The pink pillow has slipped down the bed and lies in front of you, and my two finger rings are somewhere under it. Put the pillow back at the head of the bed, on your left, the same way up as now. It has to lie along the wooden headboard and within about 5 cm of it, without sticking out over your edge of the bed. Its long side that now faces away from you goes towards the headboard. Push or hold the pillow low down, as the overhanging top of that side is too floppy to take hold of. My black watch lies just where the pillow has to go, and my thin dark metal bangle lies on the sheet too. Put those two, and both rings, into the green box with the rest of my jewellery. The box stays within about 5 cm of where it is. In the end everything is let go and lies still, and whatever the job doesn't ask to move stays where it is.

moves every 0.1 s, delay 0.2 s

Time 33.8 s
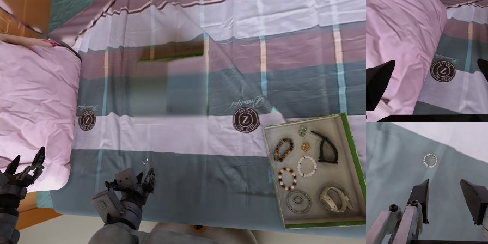C572 R416665235482588544593500538039e523593197 L345623254476550583596499528097e319575113

hold
hold
hold
R498510504
R495520509
R496526511
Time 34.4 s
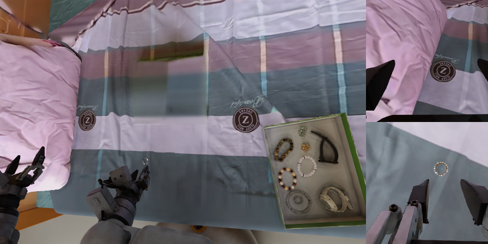C572 R414667236481588544592500538039e518594198 L345623254476550583596499528097e319575113

R496526512
R499520507
R501513503
R500506500500500500469
R502506498499500499469
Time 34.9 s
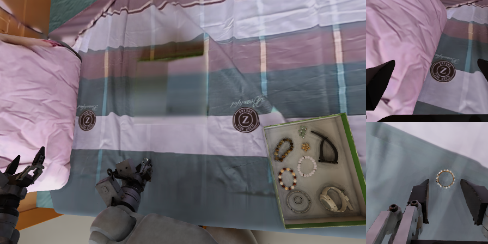C572 R411676240481588545592500538039e515595197 L345623254476550583596499528097e319575113

R505505498499500498478
R505505499499500499489
R508493498499500499489
R511480497499500499489
R508469499
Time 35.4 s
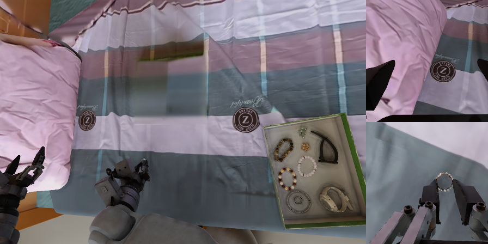C572 R412676239482588543592500538020e515594198 L345623254476550583596499528097e319575113

R505465500
R503479500e506490508
R500491501e501493506
hold
hold
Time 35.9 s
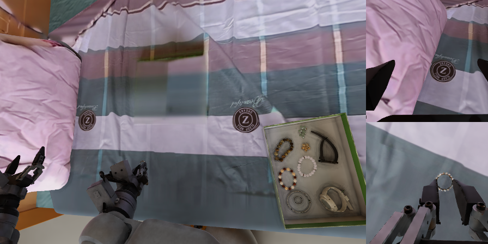C572 R415665239482588544592500538020e520591199 L345623254476550583596499528097e319575113

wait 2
R517498498500501499490
R533496496499501499490
R550494495498502500490
R558491494498502500490
R563490494498503499490
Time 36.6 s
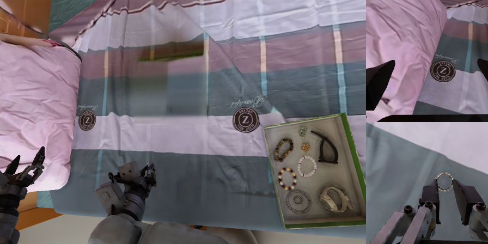C572 R427665238483589542593500536020e531588197 L345623254476550583596499528097e319575113

R561490493498502500490
R562490493498502500490
R563490493498503499490
R562490493498502500490
R563490493497502500490
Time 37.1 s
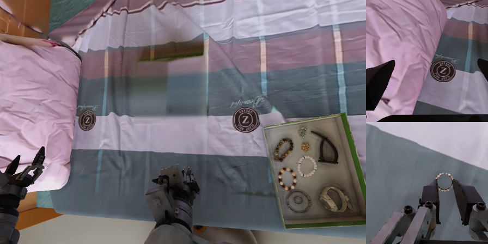C572 R461661235487591539595500532020e557575184 L345623254476550583596499528097e319575113

R565490494498503499490e539461463
R563490495498503499490
R565492493498503498490
R566492495498503498490
R565493494498503499490
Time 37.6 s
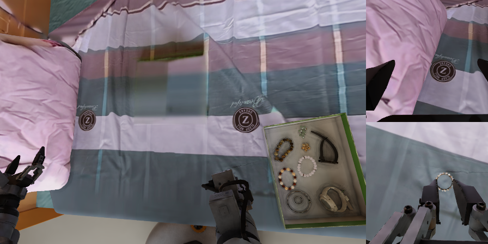C572 R494657231490593535596500527020e577557165 L345623254476550583596499528097e319575113

R566493496498503499490
R568496495498503499490
R569497496499503499490
R562510495498503498490
R554521496498502498490
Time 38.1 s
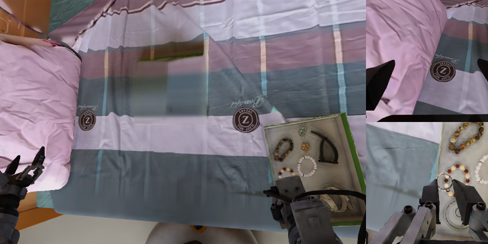C572 R527654228491594532597501524020e584543146 L345623254476550583596499528097e319575113

R531536496
R516546497
R501543496
R502534497
R502518499500501500514
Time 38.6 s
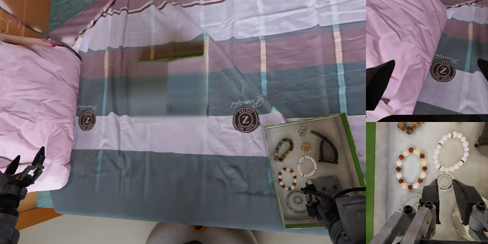C572 R540670227493595531597500522020e585542144 L345623254476550583596499528097e319575113

R502507499500501500514
R501502500500500500511
hold
hold
hold
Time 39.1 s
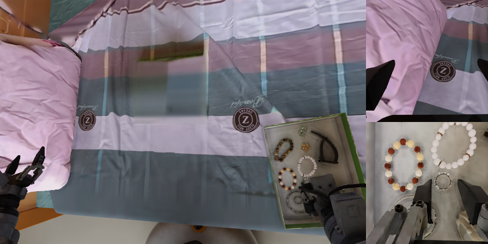C572 R541675227493595531598500522033e584544146 L345623254476550583596499528097e319575113

hold
R500482500
R500464500
R495447504
R489441503502501500500
R470448501506504501540
R453457499508506501540
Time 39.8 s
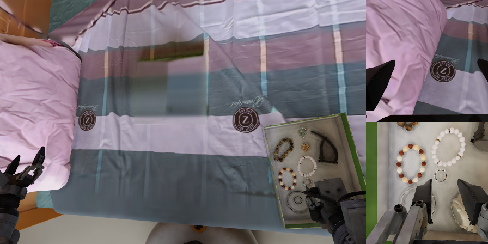C572 R540657227494595530598500520033e585540141 L345623254476550583596499528097e319575113

R438466493508506502540
R436468496509506502536
R442475493507505502525
R451479494506504502513
R472488496503502501500
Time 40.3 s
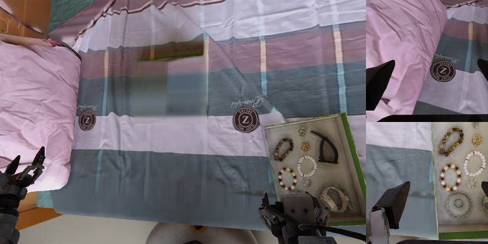C572 R515640226498589545600499506094e585539141 L345623254476550583596499528097e319575113

R488496497
hold
Re500503496
Re500503496
hold
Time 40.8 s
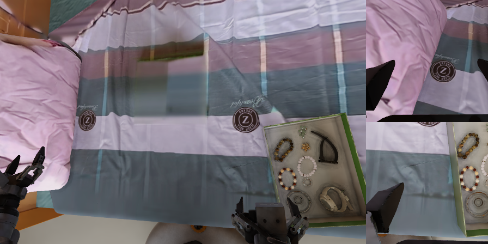C572 R508638224499588547600500504097e584543146 L345623254476550583596499528097e319575113

hold
hold
hold
hold
hold
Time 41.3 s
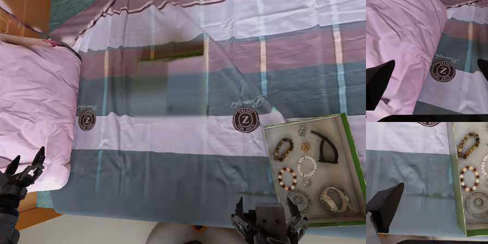C572 R508638224498588547600500504097e584544146 L345623254476550583596499528097e319575113

hold
hold
hold
hold
hold
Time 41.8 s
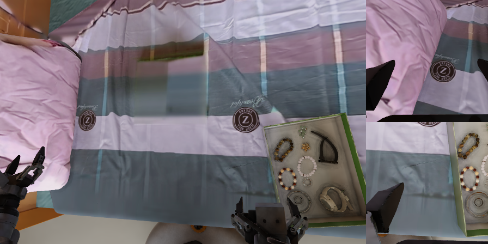C572 R508638224498588547600500504097e584544146 L345623254476550583596499528097e319575113

hold
hold
hold
hold
hold
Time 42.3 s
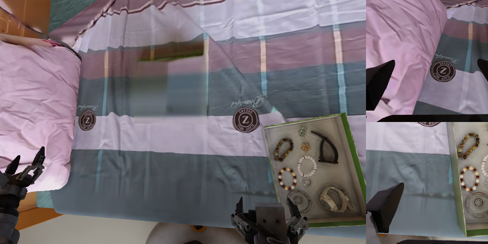C572 R508638224498588547600500504097e584544146 L345623254476550583596499528097e319575113

done
